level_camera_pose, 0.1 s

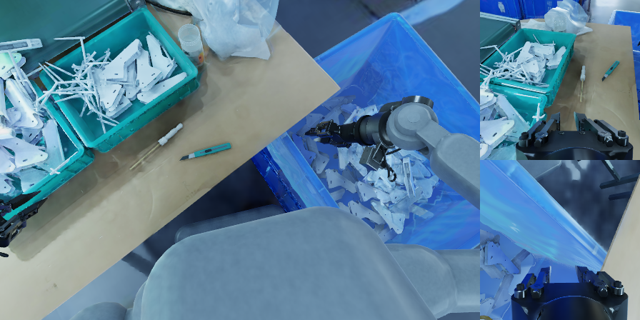R 203 874 281, -50 84 21, -80 -54 27, 38. L -417 676 85, 44 64 63, 82 0 -57, 21. Camera 857, 0 97 24, 100 0 0
R551718320450584521420446527038 L396669271544564563582500443021

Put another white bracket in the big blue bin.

R539705324445580524424440525038 L396669271543564563582500443022
